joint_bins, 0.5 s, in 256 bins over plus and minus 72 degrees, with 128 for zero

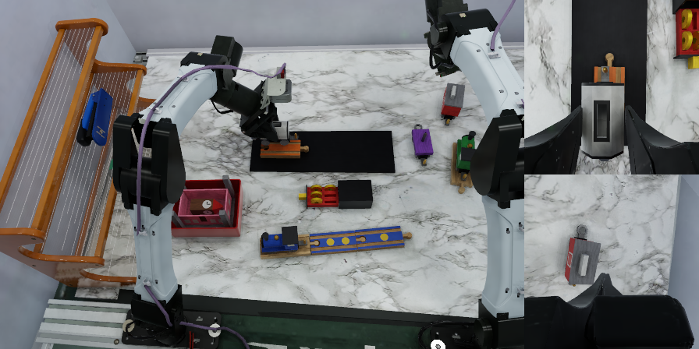R joints 10 133 131 -52 29 -10, 559 -293 147, 57 -38 -72, 2 -88 48, 0. L joints -12 125 107 -58 48 72, 433 110 93, 0 -76 -65, -100 -2 1, 40. Camera -128 5 865, 49 14 -86, 8 -99 -12

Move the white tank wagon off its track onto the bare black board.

128 129 130 127 128 129 0 99 146 145 156 115 90 0
